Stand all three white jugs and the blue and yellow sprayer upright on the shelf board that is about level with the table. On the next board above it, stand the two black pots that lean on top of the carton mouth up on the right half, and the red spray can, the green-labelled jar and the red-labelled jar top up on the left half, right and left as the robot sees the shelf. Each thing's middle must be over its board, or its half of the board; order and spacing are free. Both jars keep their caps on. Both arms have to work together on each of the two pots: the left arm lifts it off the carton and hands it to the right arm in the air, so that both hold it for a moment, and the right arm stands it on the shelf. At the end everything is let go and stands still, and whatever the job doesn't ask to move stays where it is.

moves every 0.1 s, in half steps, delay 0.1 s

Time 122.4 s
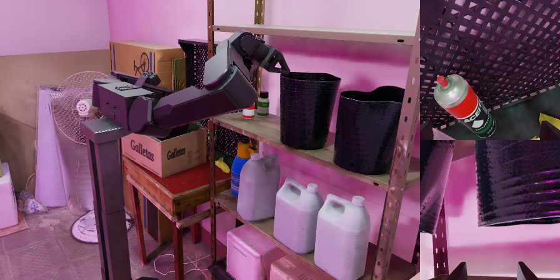C520 R561547540581555520481492598032e505540465 L490634739575549545539522411071e385579699

L508546580471458491500
L504532563479468493500
L506524546484476496500
L506514526488486497500
L508508512495492497500
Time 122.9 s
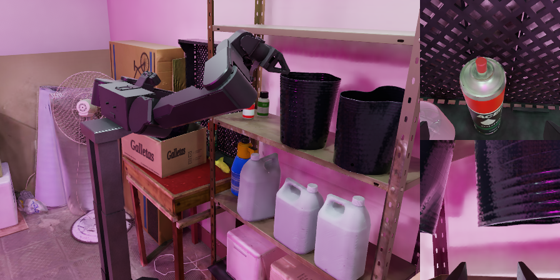C520 R561547540581555520481492598032e505540465 L491643754563556555565502424075e396585700

L506504501
L507504495
L510502494
L510500494
L505500495
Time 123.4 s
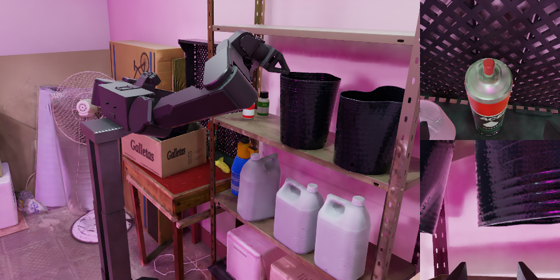C520 R561547540581555520481492598032e505540465 L491644755562556555567500426075e398586700

hold
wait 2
L512516509498496502500
L523532518497492503500
L540558532496486507500
L545574543494482507500
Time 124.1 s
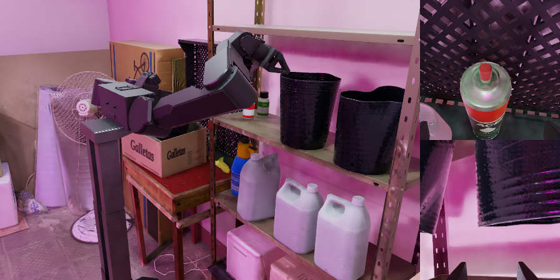C520 R561547540581555520481492598032e505540465 L495648757559557556569499428075e404588699

L539566552497486505500
L526550557499490504500
L503530558502490502500
L488522551503490503500
L487512532502494502465
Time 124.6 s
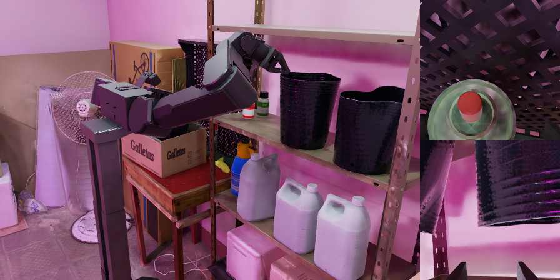C520 R561547540581555520481492598032e505540465 L506660765555560558573499431075e425596693

L488506518502496502465
L492500508502498502478
L495500503500498502485
L498500502500500500485
L498500502502500500485
L497486497
L500474490
